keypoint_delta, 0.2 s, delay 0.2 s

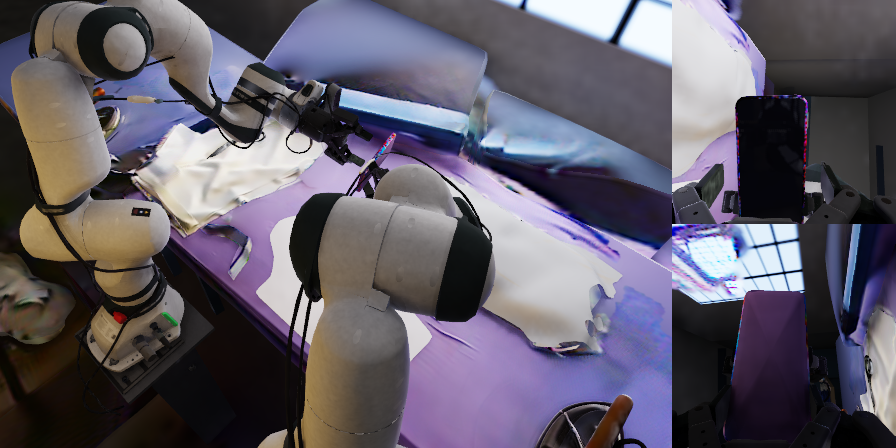R 73 796 748, -39 -14 91, -15 98 9, 73. L 74 787 810, 85 16 -51, 14 -99 -8, 89. Camera 1060, 0 80 60, 100 0 0

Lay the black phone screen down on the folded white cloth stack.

R478506521469558499497480491 L441433554508543494473541517
